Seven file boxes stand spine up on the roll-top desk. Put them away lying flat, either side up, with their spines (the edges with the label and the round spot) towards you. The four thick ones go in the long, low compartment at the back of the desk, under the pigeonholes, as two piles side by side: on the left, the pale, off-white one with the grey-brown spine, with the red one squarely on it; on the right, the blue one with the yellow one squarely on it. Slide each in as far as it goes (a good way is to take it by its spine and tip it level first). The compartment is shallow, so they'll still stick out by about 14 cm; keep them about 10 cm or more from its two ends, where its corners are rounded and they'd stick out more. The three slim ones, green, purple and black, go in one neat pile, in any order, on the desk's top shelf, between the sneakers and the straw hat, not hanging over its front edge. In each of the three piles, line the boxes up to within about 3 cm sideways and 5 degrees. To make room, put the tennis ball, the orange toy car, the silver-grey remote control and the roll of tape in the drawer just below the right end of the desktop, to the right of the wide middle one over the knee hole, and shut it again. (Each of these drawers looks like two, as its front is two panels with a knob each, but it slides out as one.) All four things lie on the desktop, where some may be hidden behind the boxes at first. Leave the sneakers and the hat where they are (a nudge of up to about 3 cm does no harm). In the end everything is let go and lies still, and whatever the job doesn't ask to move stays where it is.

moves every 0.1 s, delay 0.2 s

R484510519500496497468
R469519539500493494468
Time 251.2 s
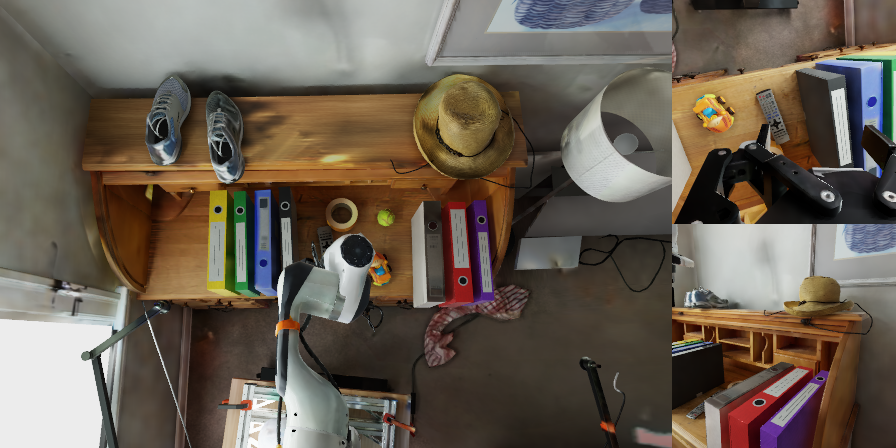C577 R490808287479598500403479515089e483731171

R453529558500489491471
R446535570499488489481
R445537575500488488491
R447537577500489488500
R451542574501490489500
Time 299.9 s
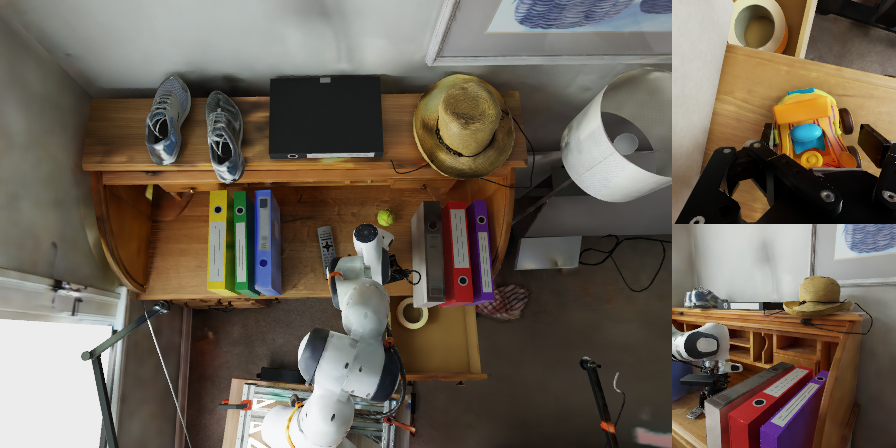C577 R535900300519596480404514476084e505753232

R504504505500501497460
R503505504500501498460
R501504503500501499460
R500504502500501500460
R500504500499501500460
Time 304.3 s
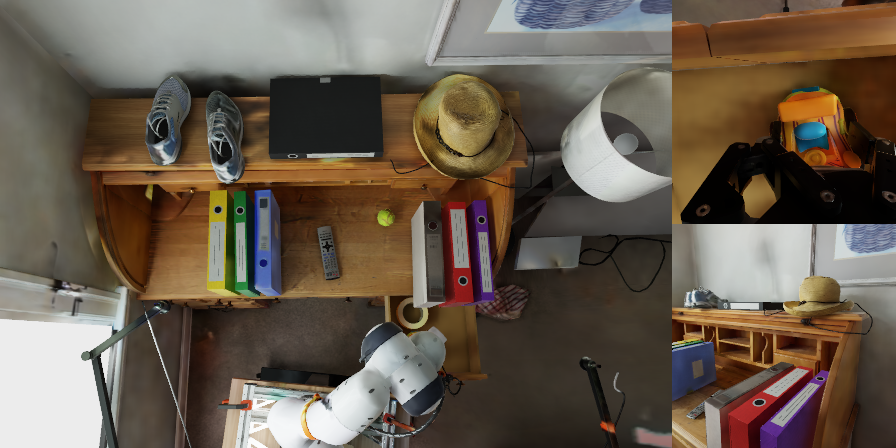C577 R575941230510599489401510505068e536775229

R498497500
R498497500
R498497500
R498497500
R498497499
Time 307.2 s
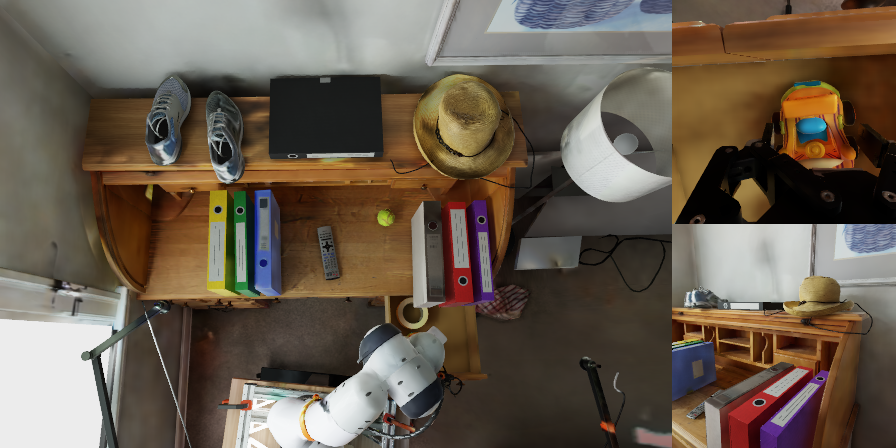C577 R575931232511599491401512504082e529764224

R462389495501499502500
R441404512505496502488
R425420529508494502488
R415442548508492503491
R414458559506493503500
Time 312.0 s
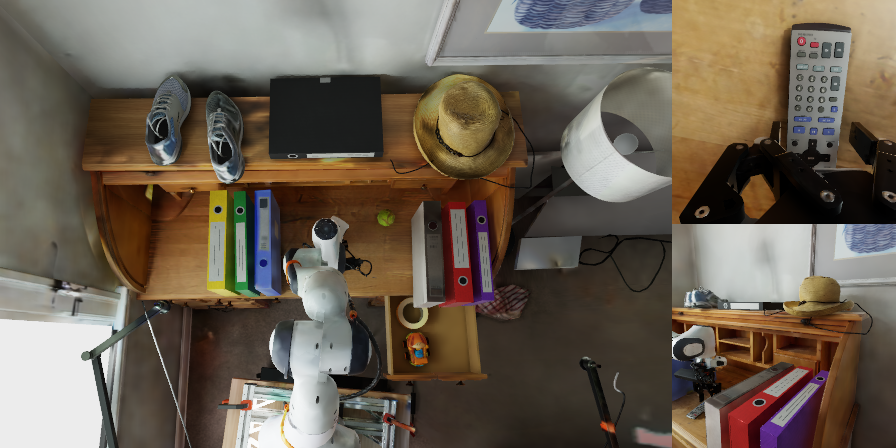C577 R490907319500600498402500479070e490757241

R500507506503500501460
R499507505502500501460
R500506503501500500460
R500504502501500500460
R500504502501500500460
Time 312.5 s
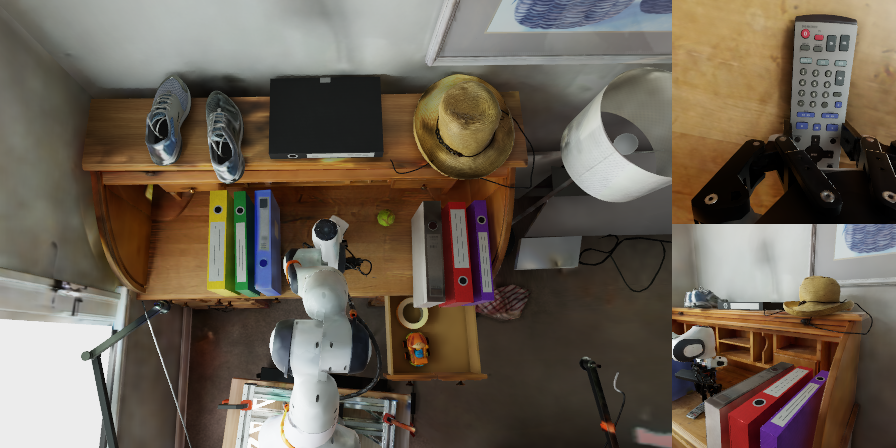C577 R490907320500600500402500479050e490758241

R500504502500500500460
R500504500
R500504500
R500504500
R500504500
R502479498502499502490
R504454497504499503490
R521437476514497506490
R535425456522494508490
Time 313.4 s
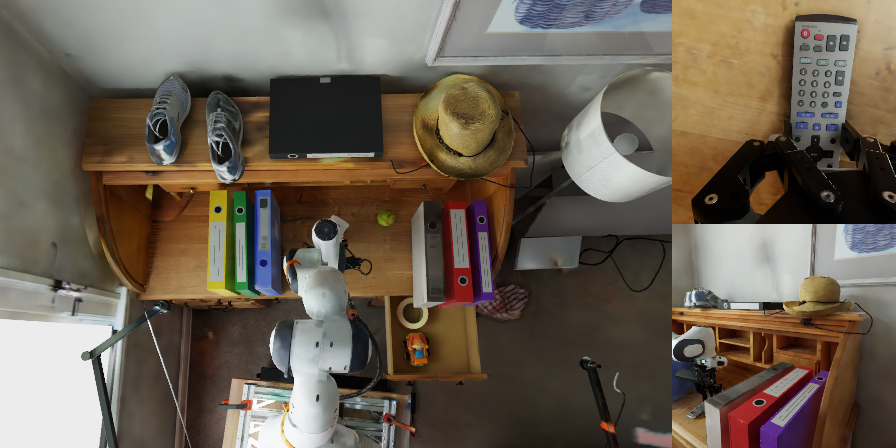C577 R491906321500600501402500479049e492755238

R535436447519495506490
R545456419513495500490
R546476402509495496490
R546494390503494494490
R551505382499493492490
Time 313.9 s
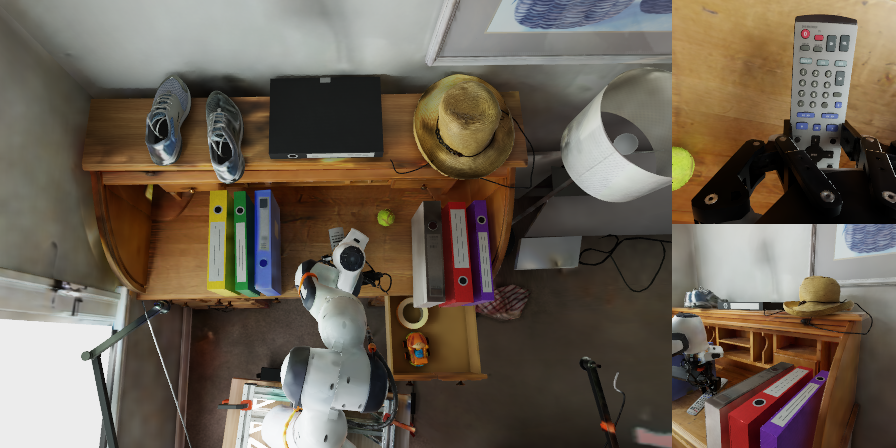C577 R504890310491597523403497476049e499744222

R558504382494490490490
R562500386491487489490
R567489392489483489490
R569480396488480489490
R573475400486478490490
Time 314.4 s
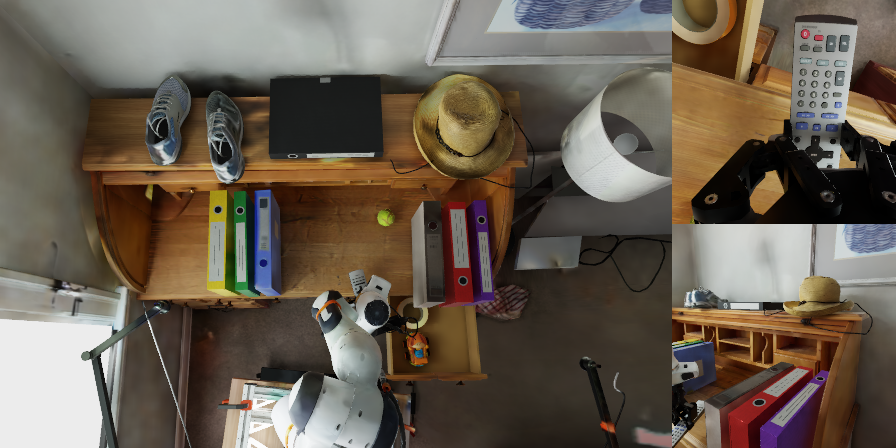C577 R526895273497598518406504466049e501738208

R577472402484477492490
R582478409484477494490
R586485417485477496490
R592499436489478499490
R597513454492479502490
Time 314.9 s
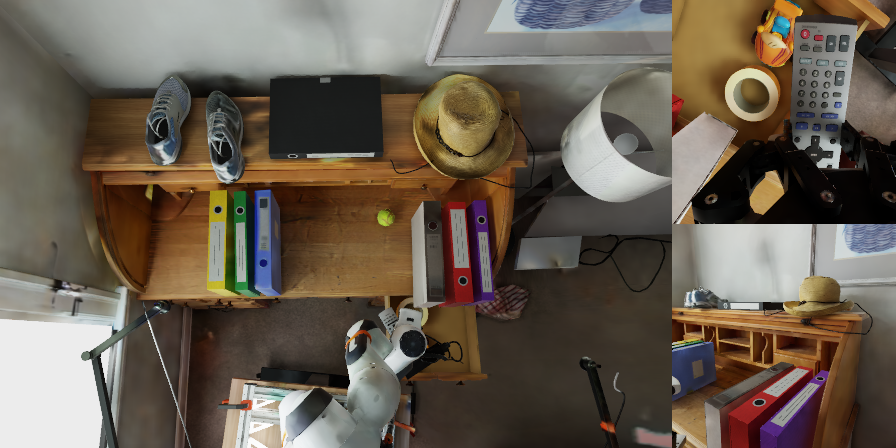C577 R558889242505600503419506442049e503735197

R595533483496484506490
R591550507500488509490e595551513
R568567521501498509490e590559523
R548577527501506508490
R528580527500513506490
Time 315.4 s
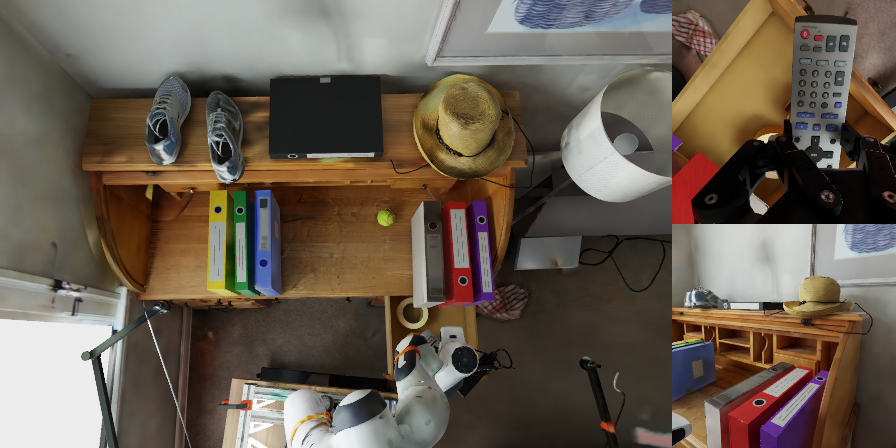C577 R592897233505600500429504429049e523745197

R520576526500518504490
R518571522500521502490
R519568518501523501490
R519566513501522500490
R519566510501521500490
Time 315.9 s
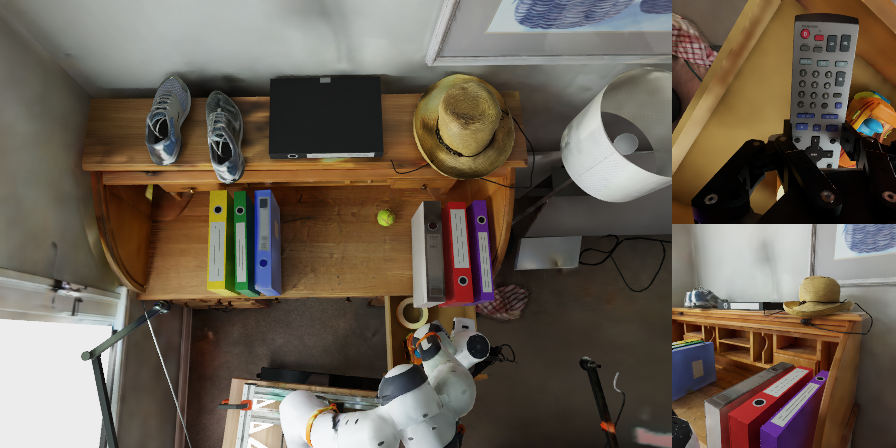C577 R599927241499600499417499444049e544768207

R515551508501515499490
R513537507501510499490
R510519507501506499490
R509505506501504500490
R508497506500503500490
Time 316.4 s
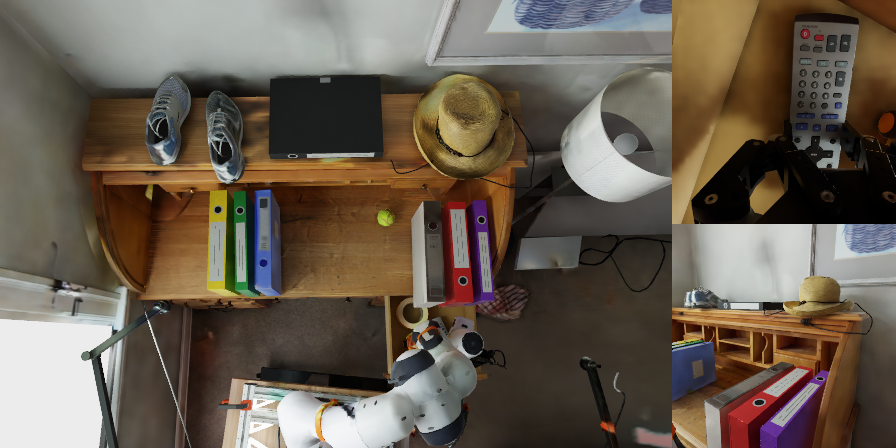C577 R602948242499600500410499457050e552785213

R505497504
R503498503
R502498503
R502498503500503501490
R502498503500503501490
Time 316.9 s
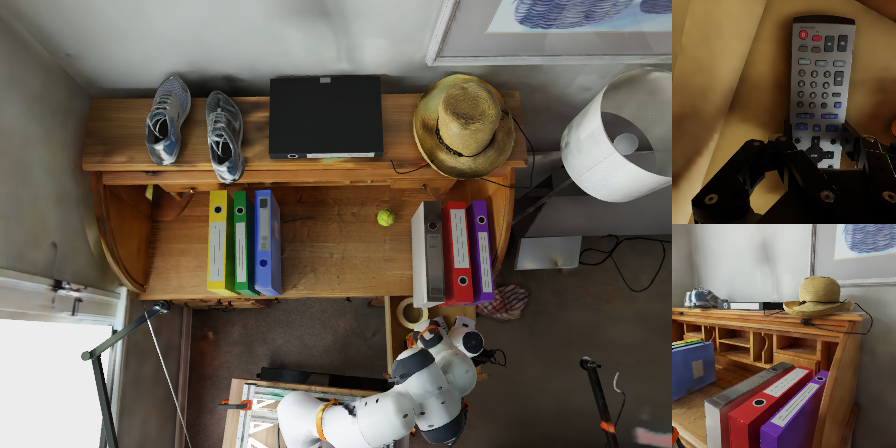C577 R603948242500600500409500458050e552787214

R501498502
R500498502
R499498501
R499498500
R499498499
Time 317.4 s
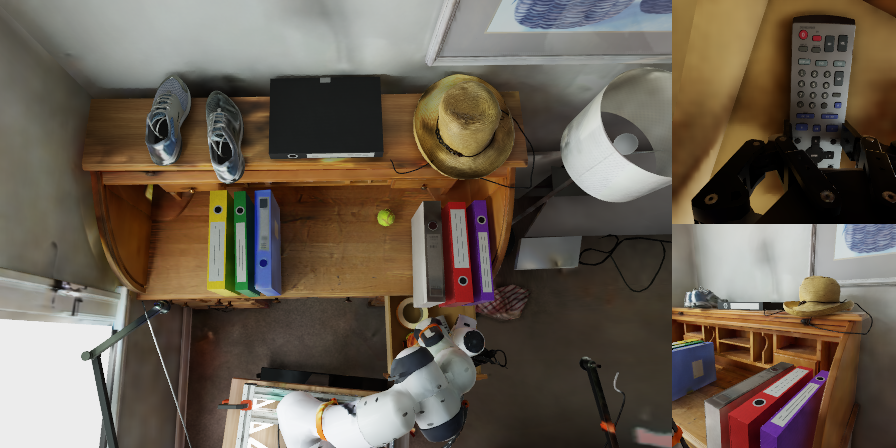C577 R604948243500600500408500460049e552787215

R499497499
R499497499
R499497499
R499498499
R499497499
R499497499500499500516
R499497499500499500516
R499497499500499500516
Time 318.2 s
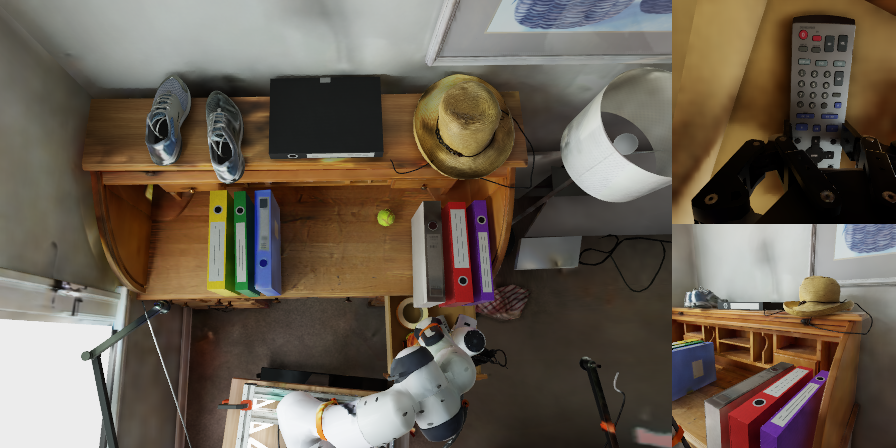C577 R604948243500600500408499460049e552787215

R499497499500499500510
R499498499
R499498499
R498499499
R498499499
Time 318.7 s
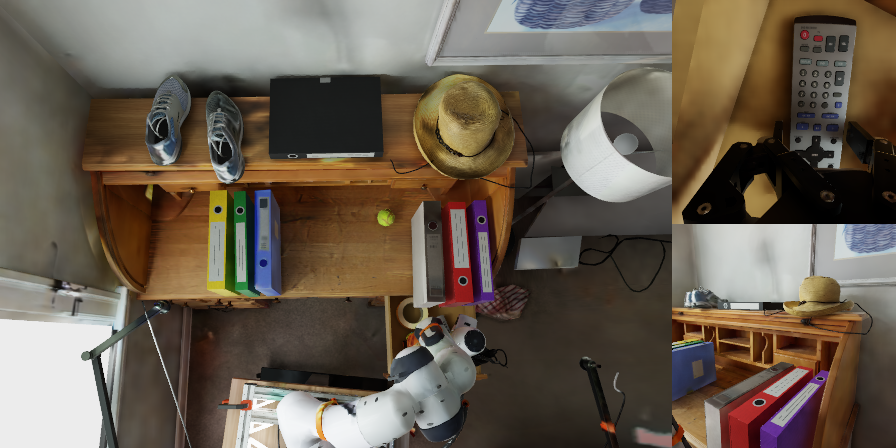C577 R604948243500600500409499460065e552787215

R498499499
R498499499
hold
R498478499
R498457498
R492431493
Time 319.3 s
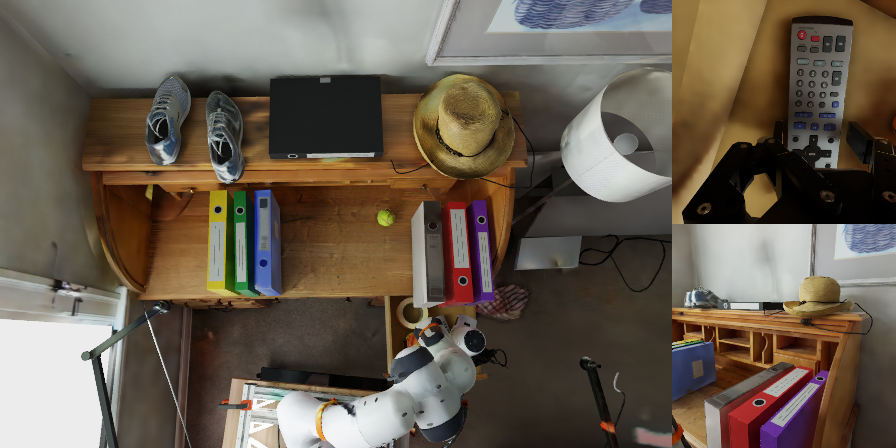C577 R603947243499600500409499459065e550783214

R485412487
R477400482
R471396479
R456404473500507497500
R443413468499512492500
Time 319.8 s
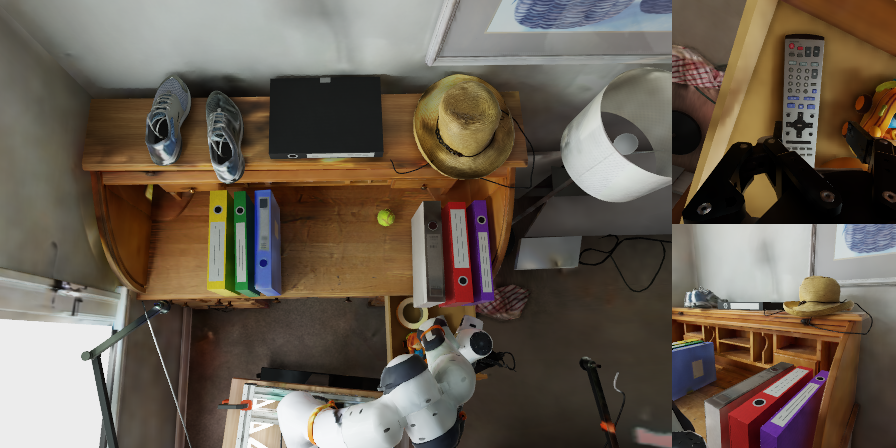C577 R602920240500600499409500459065e540764209

R419435477500521491517
R404452489502527490517
R396466511506528491514
R396473527510528493500
R405476544513526496500
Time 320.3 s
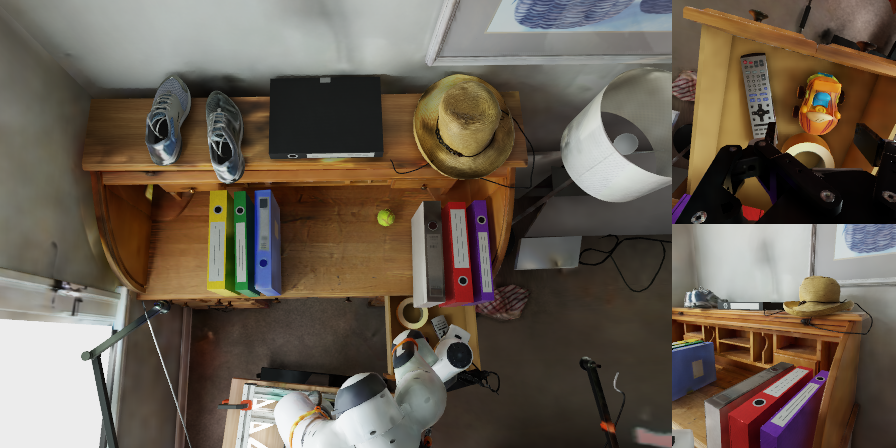C577 R571896234508600498402507484082e513740201

R415478555514525498500
R430482571514523499500
R440486583514523500500
R455490595513522502500
R466494603513521503500
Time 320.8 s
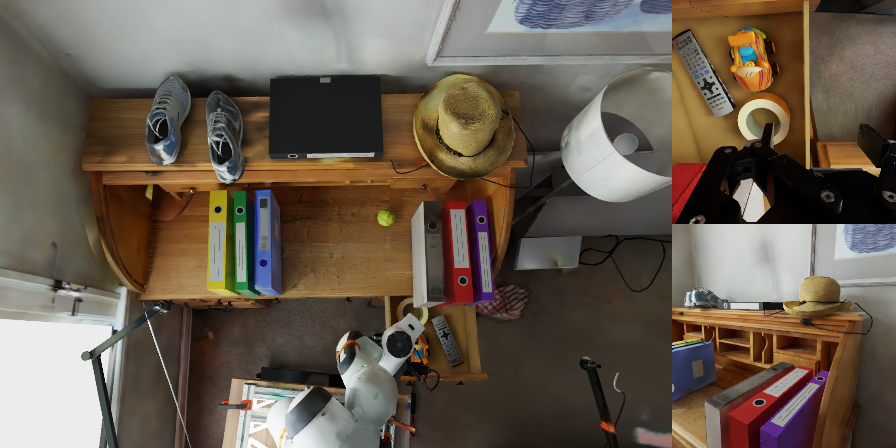C577 R542891252509599508401508509082e498735200

R481496612513520503500
R491499618512520504500
R499501621512520503500
R505502622512520503500
R509501621512520501500
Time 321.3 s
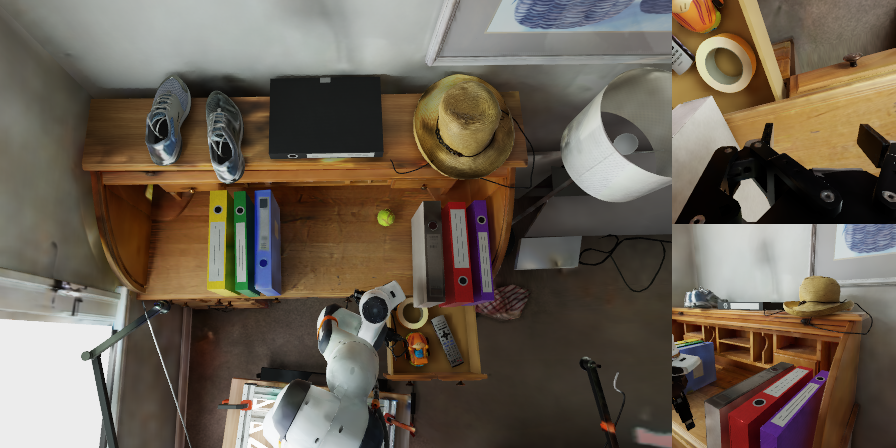C577 R531885287510597521405502532082e495737209

R513500621512520499500
R516501621512520496500
R517502621512520493500
R519522603508516492500
R521540585505513491500
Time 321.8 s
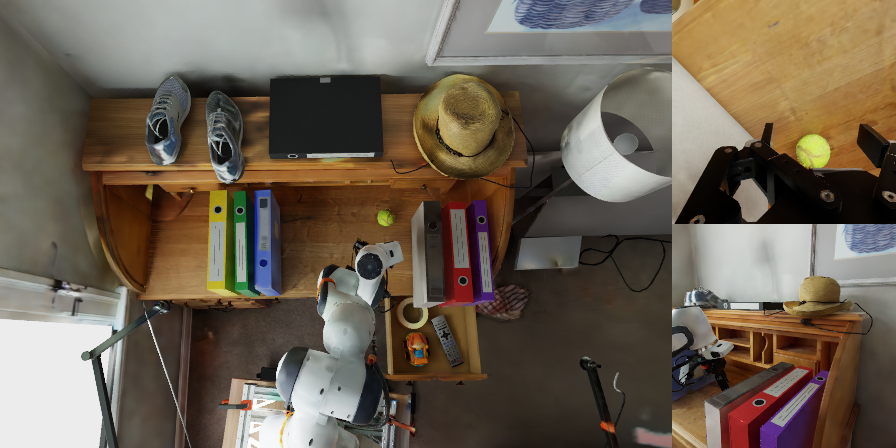C577 R533881329518593534416496555082e493748229

R519540557502508493500
R517532538501505494500
R512518526502503496500
R509507520502502497500
R505502517503502498500
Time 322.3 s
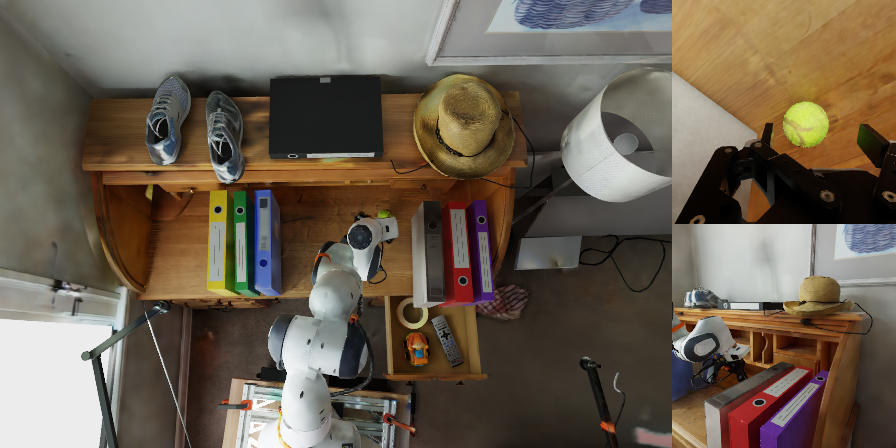C577 R536890343525591533421500561082e488758242

R504502515502501498500
R502504512
R501506508
R501505504
R501502501
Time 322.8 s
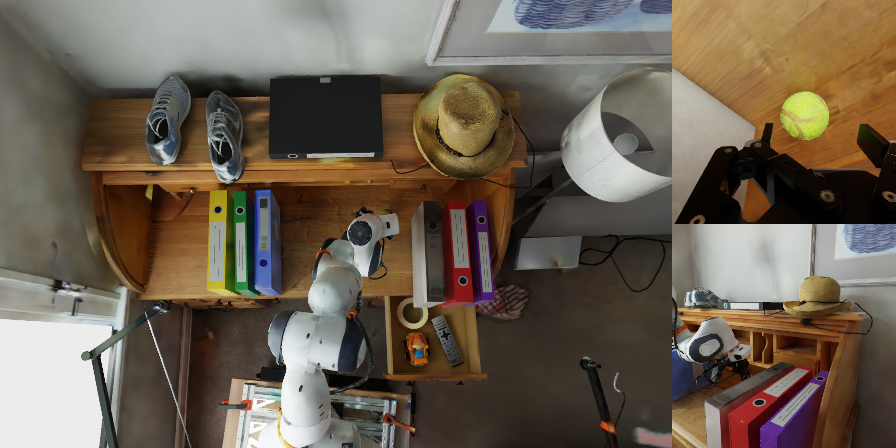C577 R537890347527590534421500562082e488761244

hold
R501498499
R500498499
R499498499
R499498498
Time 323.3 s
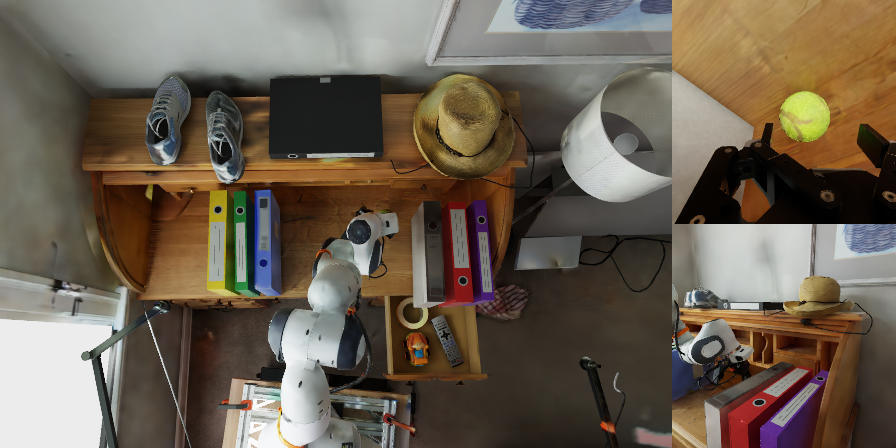C577 R538891347528590534421501562082e488764247

R499499498
R499499498
R499499498
R499499498
R507516507
R515534516
R518545520
R519552524
R515543522
R509531519
R505518516
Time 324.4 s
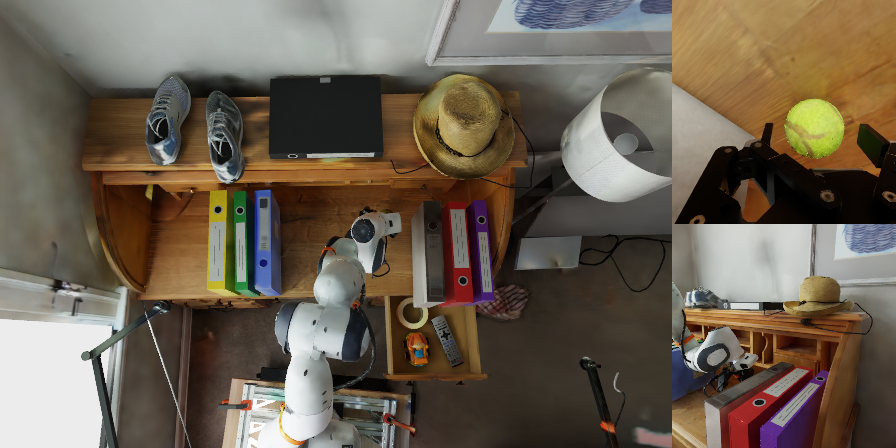C577 R542902350528590533422501562082e491770250

R502509513
R501504510
R501504507
R501505506501500502460
R501505504500500501460
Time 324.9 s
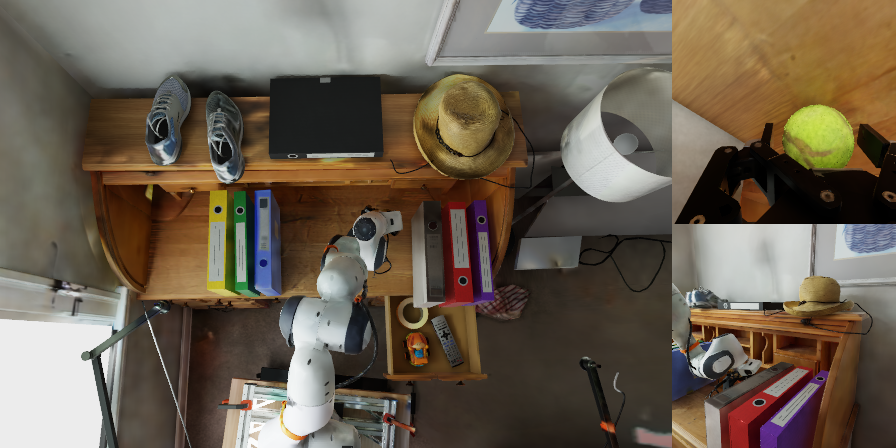C577 R543905353528590534422501562082e492775253

R501505503500500501460
R500503502500499500460
R499502500500499500460
R499503499499500500460
R499503498499500500460
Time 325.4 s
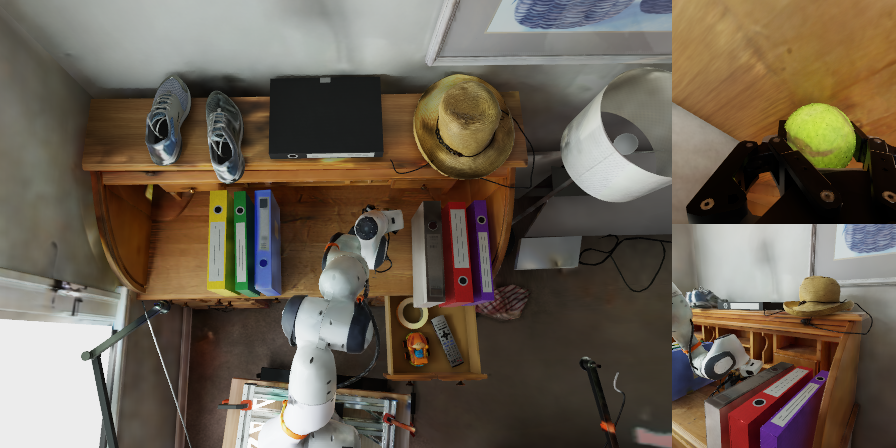C577 R544906354527590535421500562058e493776254

R499502498500500500460
R499502498
R499502498
R499502498
R499502498
R495480491500500501490
R492458483
R489452451502502505490
R486448420503504509490
R485457392502507511490
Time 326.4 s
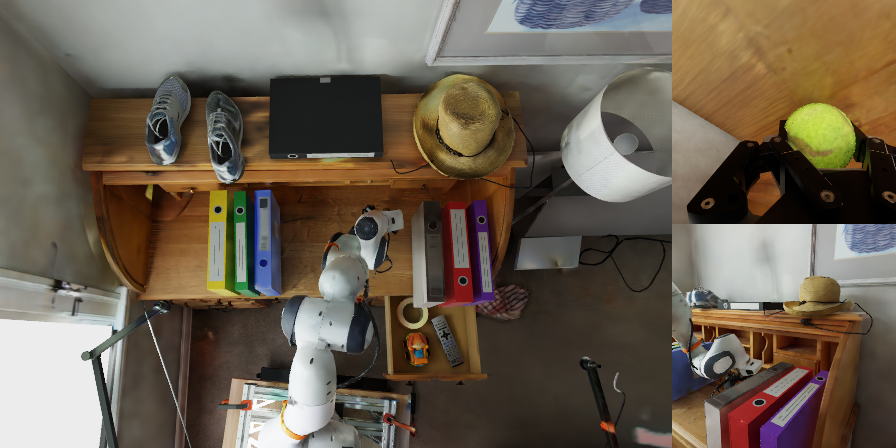C577 R543903353527590535422499562057e494772251

R485467376502508512490
R485474370501510510490
R484479369500510509490
R486482371500512507490
R488483374500512506490
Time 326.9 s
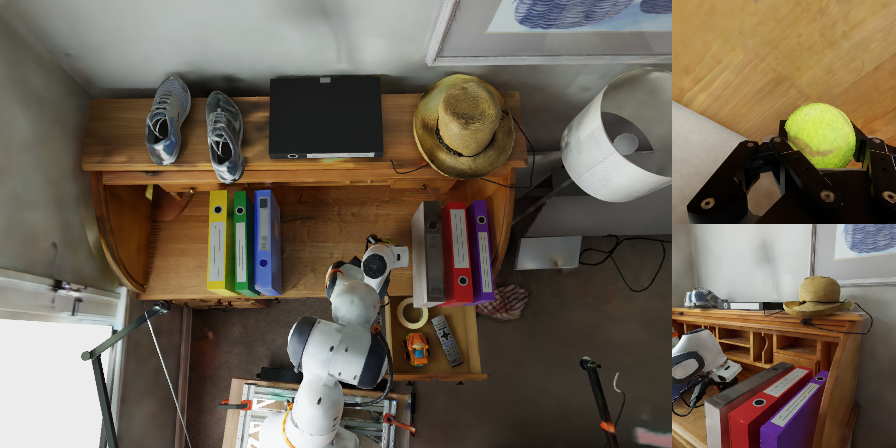C577 R542898315519592534430489571057e500754235

R496486377499514504490
R502488379498515504490
R518491387498516502490
R530494394498516501490
R552495410498514498490
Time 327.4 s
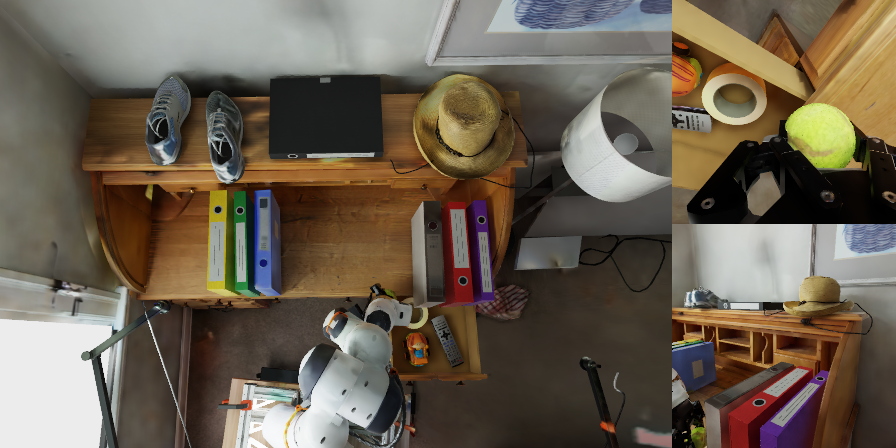C577 R544900271519595526447488584057e507745219

R569496424498512495490
R584496441499509492490e528506484
R593499455499507490490
R600504467499504489490
R605509476499503488490
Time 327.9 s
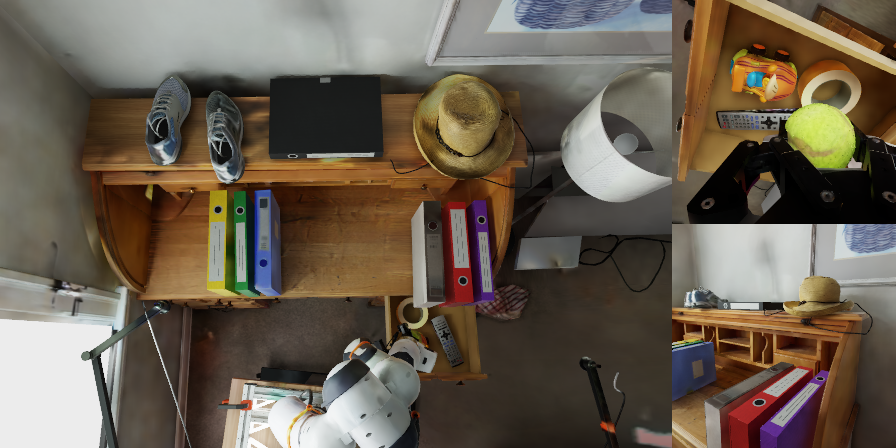C577 R570900241528594518461494592057e518746210

R595526491499500490490
R585541503500499491490
R560555518500498494490
R541563528501497496490
R527564535502498498490
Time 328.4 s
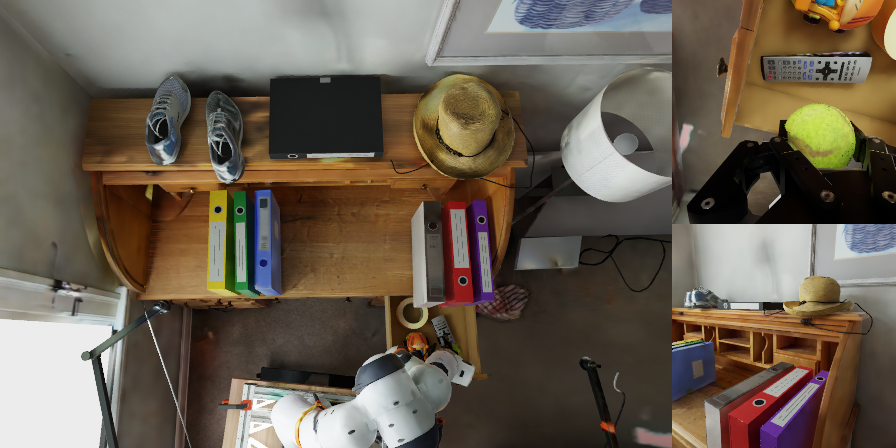C577 R603908235539591514465501594057e532758214

R522562538502499498490
R522555541503501498490
R522550543503502497490
R522545546503502497490
R521541546503502497490
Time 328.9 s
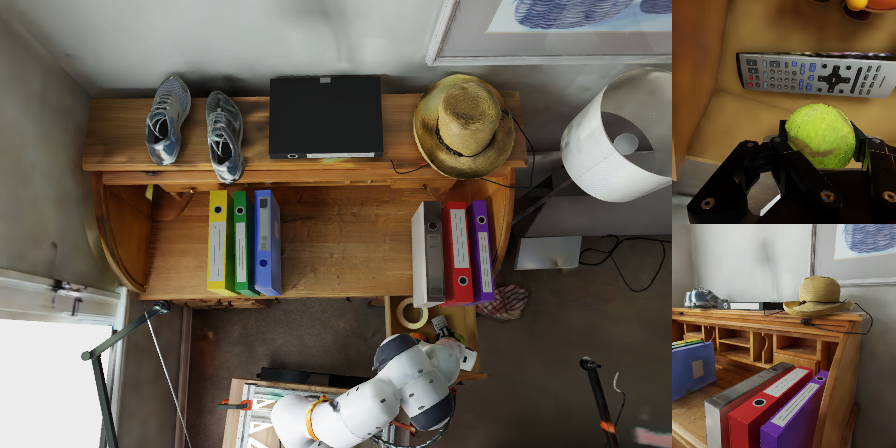C577 R608932246539591515461501592057e543780224

R518531539502502498490
R516523531502502499490
R515511523
R510506518
R506502512
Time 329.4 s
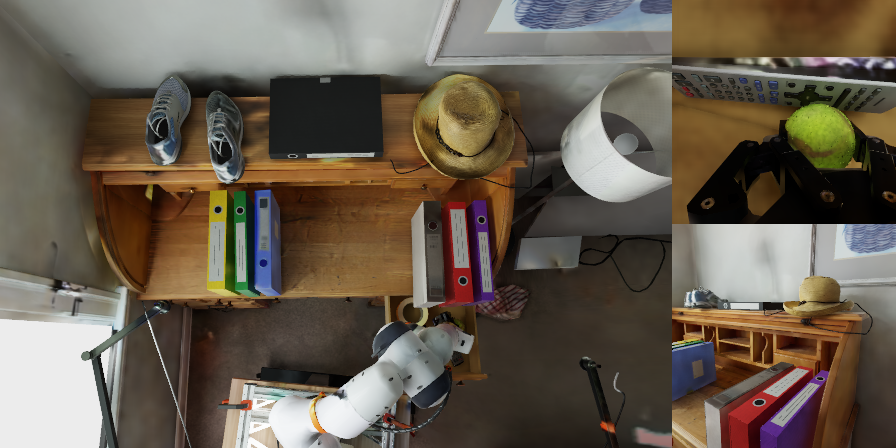C577 R613944258541590517461500592057e544795231

R505498509
R505495507
R504494506
R504494505
R503494505
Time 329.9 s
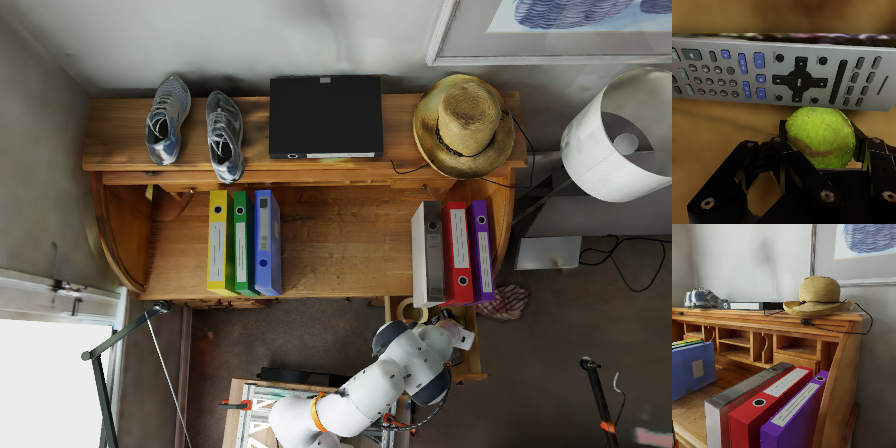C577 R614946260541590517461500592057e545798232

R503494504
R502494502
R502495500
R502495498
R501496497
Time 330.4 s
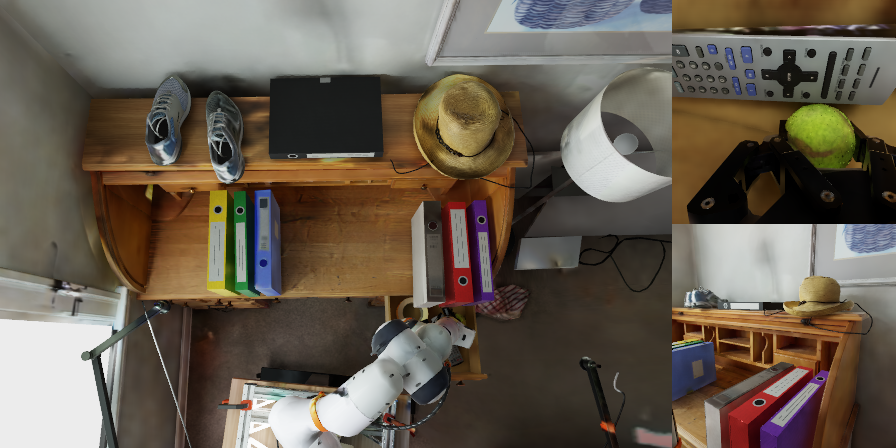C577 R614946262540590517463499593057e544798232

R500497498
R498498498
R497499499
R496499499
R496499499
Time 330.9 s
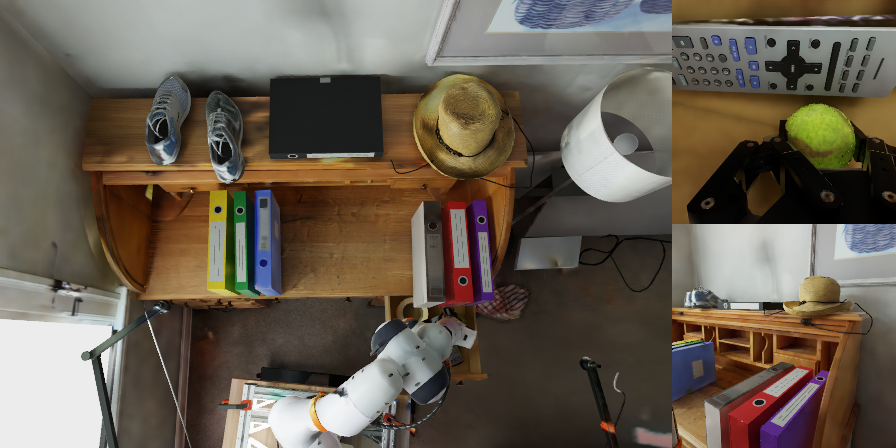C577 R615945261541590516463500593057e544797232

R497499499
R498499499
hold
hold
hold
hold
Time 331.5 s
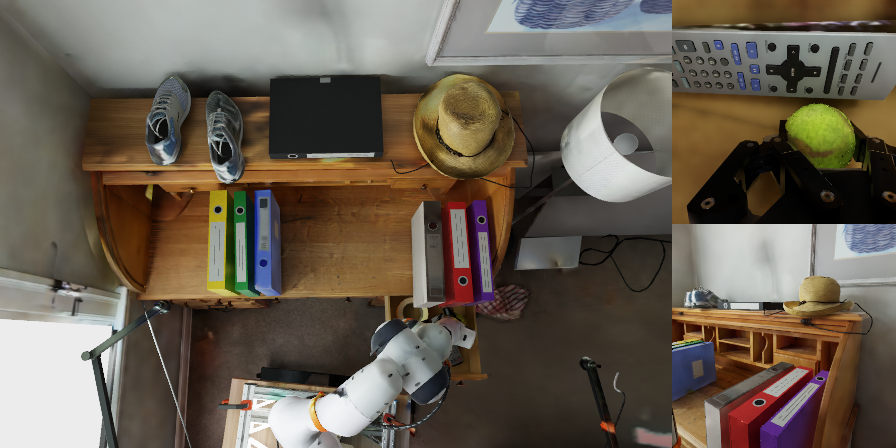C577 R614945261540590516463500593057e544797232

hold
hold
R501500500500500499517
R501500500500500499517
R500500500500500500517
R500501501500500500511
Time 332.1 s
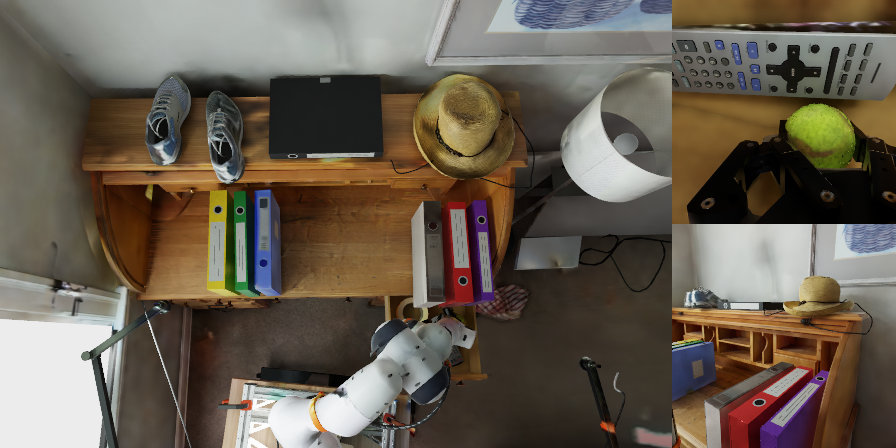C577 R614945261540590516463500593063e544797232

hold
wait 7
R493488492
R487475484
R484466465
R484459449
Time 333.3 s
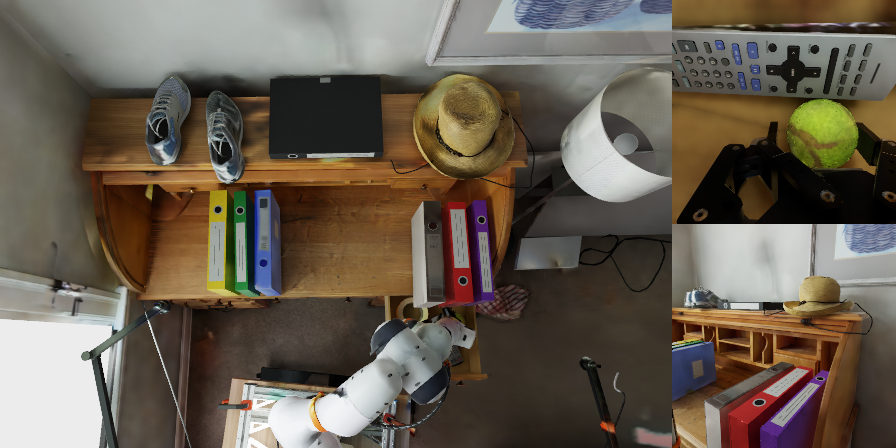C577 R614944260540590516463500593074e544794231

R482441443
R481424443
R479408448500499501500
R476398452498498502500
R472395454489495508460
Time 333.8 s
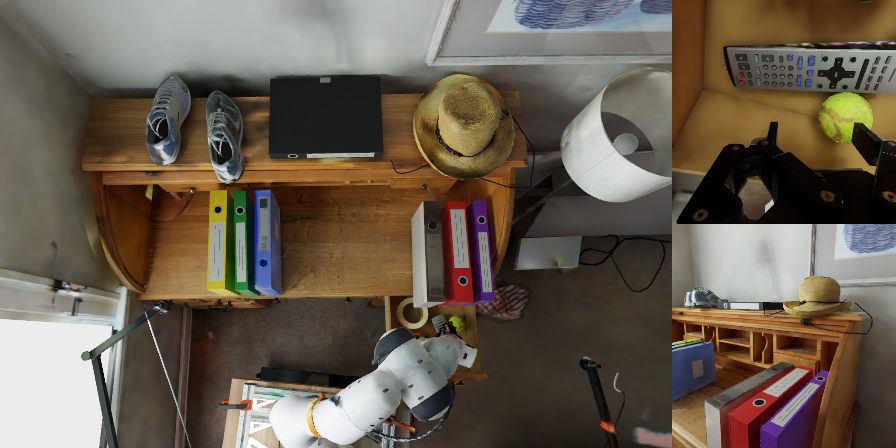C577 R610926243541590515465500594074e540776222

R468397453481491514460
R468408455479485519460
R474430466485485515460
R475439461486480518460
R479461460492477518460
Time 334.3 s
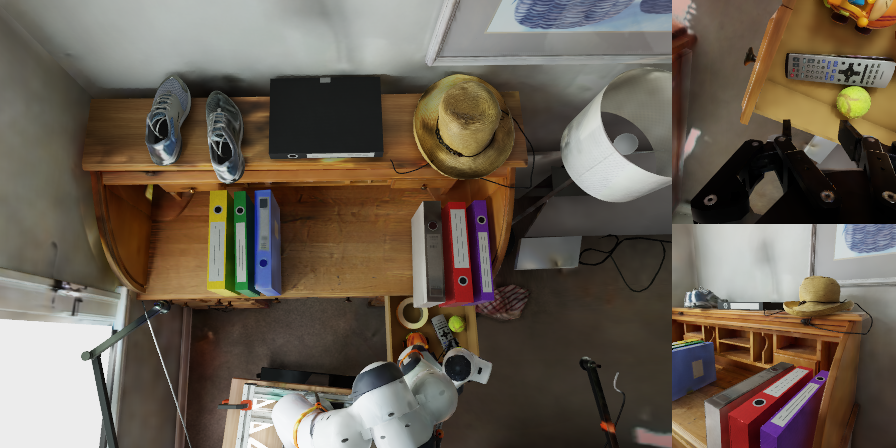C577 R603894228526597501457510590041e525748204

R484477471497481515469
R488485475504479516479
R490498476511476516489
R493505475517473516500
R499514476522473513500
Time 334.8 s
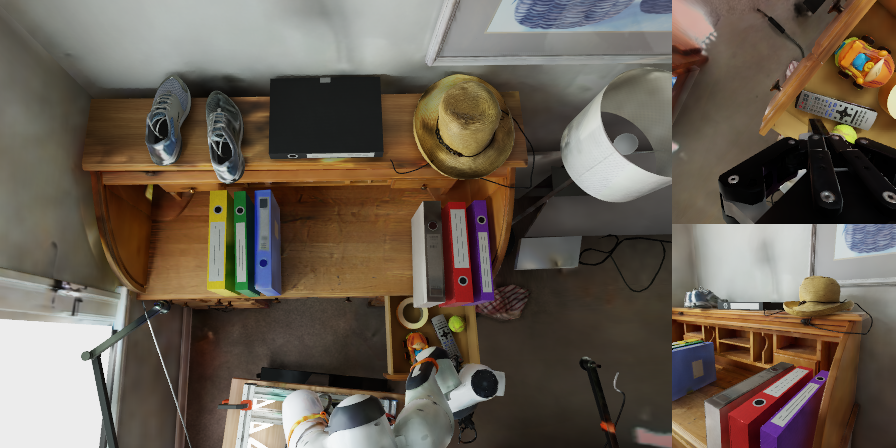C577 R597884214506600500436504576000e515739191

R504515483520478508500
R507526485524478506500
R507543489528477503500
R509539495524482502500
R511553492528482500500e559542465
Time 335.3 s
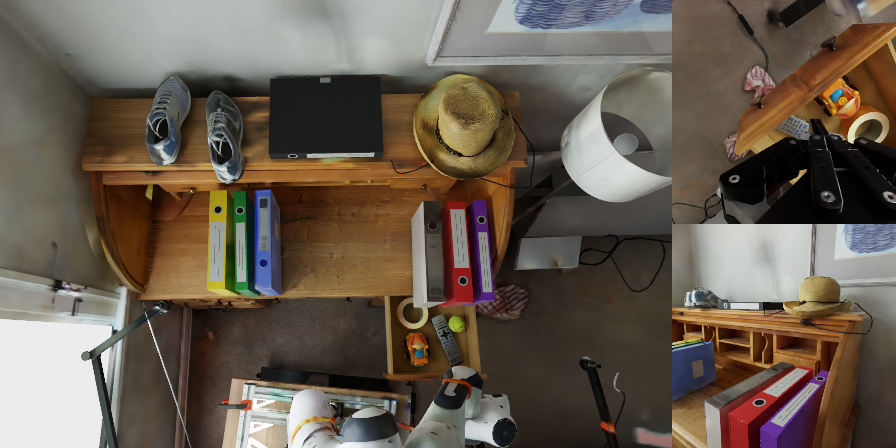C577 R593890204489597522418479554000e522742183

R512567499527485498500e564554463
R514580503526487496500
R515585508519491496500
R516584513513495496500
R519577517508498496500
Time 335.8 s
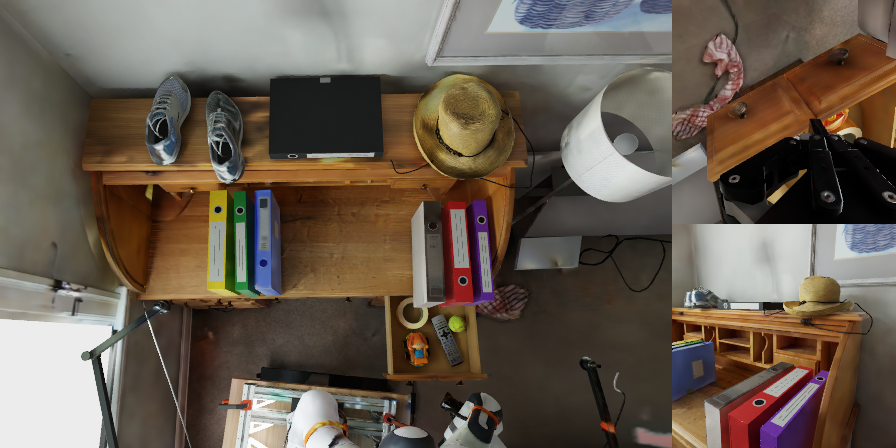C577 R590912199481588544411465531000e539755174

R520571518505500495500
R520549515504501495500
R519531510503501495500
R519515506503501495500
R518506504502501495500
